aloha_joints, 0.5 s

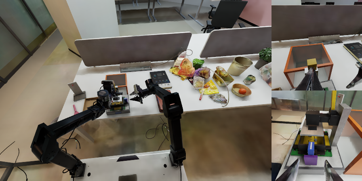R joints 11 127 96 -32 -69 -63, 442 -55 118, -2 95 -31, 100 3 1, 41. L joints -36 93 63 21 -25 -3, 453 68 255, 97 -19 -17, -19 -98 1, 0. Camera -89 -68 831, 64 -3 -77, -9 -100 -3
[-0.635, 1.620, 1.097, 0.373, -0.445, -0.058, 0.00, 0.197, 2.215, 1.671, -0.554, -1.212, -1.098, 0.46]

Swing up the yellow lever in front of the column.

[-0.605, 1.670, 1.165, 0.360, -0.420, -0.045, 0.00, 0.197, 2.215, 1.670, -0.554, -1.212, -1.098, 0.46]
